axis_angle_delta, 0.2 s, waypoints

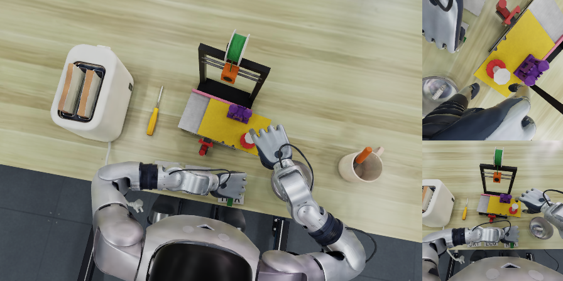R 263 -94 164, 14 16 -98, 83 52 20, 41, tips -2 69 136, 0 124 134, -11 81 86, -26 81 86, -39 85 77. L 149 -56 32, 5 -5 -100, -2 -100 5, 25, tips 3 77 133, 1 117 134, 12 82 88, 27 82 88, 40 86 80. Camera 132 14 819, 17 1 -98, 19 -98 2

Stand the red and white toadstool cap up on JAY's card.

right position: 1.2 1.6 0.5; rotation: -0.82 -0.27 0.50 11.1; gripper: 4.6; thumb: 0.0 0.0 0.0; index: 0.0 -0.1 0.0
left position: 0.0 0.0 0.0; rotation: -0.97 0.17 0.15 0.4; gripper: 3.0; thumb: 0.0 0.1 0.0; index: 0.0 -0.1 0.0
